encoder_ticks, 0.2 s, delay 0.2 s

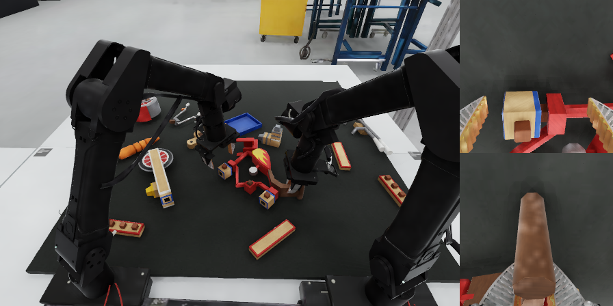R joints 26 96 55 -43 -7 113, 260 -142 55, 5 15 -99, -100 -3 -5, 14. L joints -32 120 91 -52 2 -79, 363 55 67, 10 -11 -99, 73 -67 15, 74. Camera -195 -3 566, 75 4 -66, 4 -100 -1
2346,3139,2673,1564,1968,3332,14,1683,3411,3080,1459,2072,1148,74

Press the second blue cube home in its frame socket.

2346,3139,2673,1563,1968,3332,0,1679,3407,3078,1451,2077,1145,75
